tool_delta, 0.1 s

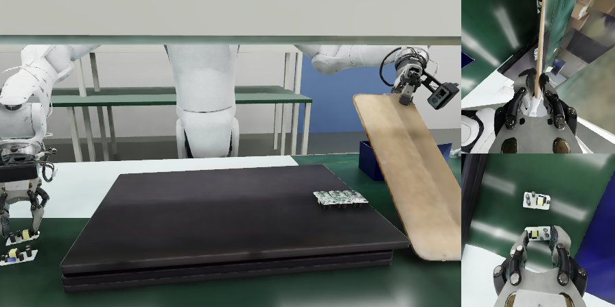R -417 336 521, 23 78 -58, -90 -6 -44, 44. L 425 119 748, -40 58 -70, 6 -75 -66, 6. Camera 353, 0 31 95, 100 0 0

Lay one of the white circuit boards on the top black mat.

R503501492500500500456 L488470477501500499494
